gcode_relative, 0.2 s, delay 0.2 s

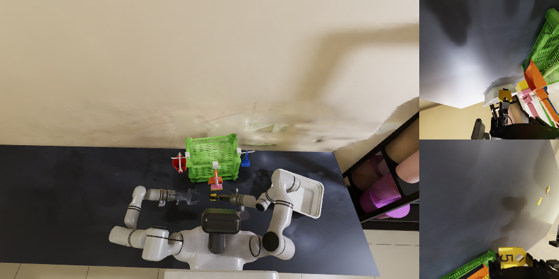R 296 9 145, 27 74 -61, -34 67 66, 52. L 277 109 192, 11 -90 -41, 96 -1 28, 40. Camera -126 14 1422, 54 2 -84, 3 -100 -1

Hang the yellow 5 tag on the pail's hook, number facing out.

T1 G91 G1 X-1.4 Y4.0 Z2.1 A1.1 B0.7 C-0.3 S11.9
T2 G91 G1 X0.0 Y0.0 Z0.0 A0.0 B0.0 C0.0 S39.8
